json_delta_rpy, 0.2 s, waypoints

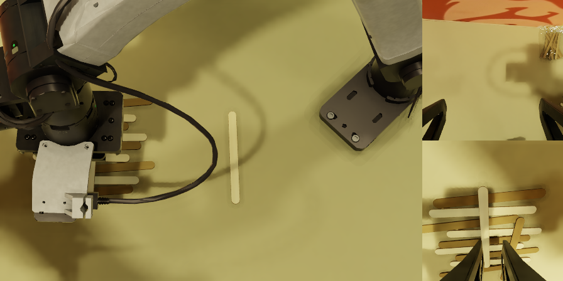R 183 20 36, 3 5 -100, 69 72 6, 21. L 275 355 309, 48 0 -88, 1 -100 1, 98. Camera -88 74 737, 24 -22 -94, -69 -72 0

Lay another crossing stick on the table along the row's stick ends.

{"right": {"position": {"x": -0.4, "y": -4.1, "z": -13.4}, "rotation": {"roll": -2.0, "pitch": 1.0, "yaw": -0.7}}, "left": {"position": {"x": 0.1, "y": 0.0, "z": 0.1}}}
